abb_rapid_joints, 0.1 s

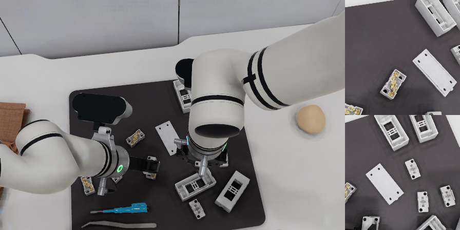R joints 111 94 -16 76 -66 36 98, 337 -50 109, 14 -4 -99, -29 -96 0, 33. L joints -63 -90 -11 -73 -74 24 133, 366 49 35, 21 -37 -90, -38 -88 27, 20. Camera 92 34 789, 45 -6 -89, -13 -99 0
T_ROB_R: MoveAbsJ [110.8,94.3,-15.6,76.5,-65.7,35.8,98.0], vmax, fine, tool0;
T_ROB_R: g_MoveTo 33.4;
T_ROB_L: MoveAbsJ [-62.9,-89.8,-11.4,-72.8,-73.6,23.6,132.8], vmax, fine, tool0;
T_ROB_L: g_MoveTo 19.8;

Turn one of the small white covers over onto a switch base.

T_ROB_R: g_MoveTo 32.9;
T_ROB_L: MoveAbsJ [-63.0,-90.1,-11.4,-73.0,-72.8,23.8,131.8], vmax, fine, tool0;
T_ROB_L: g_MoveTo 0.0;
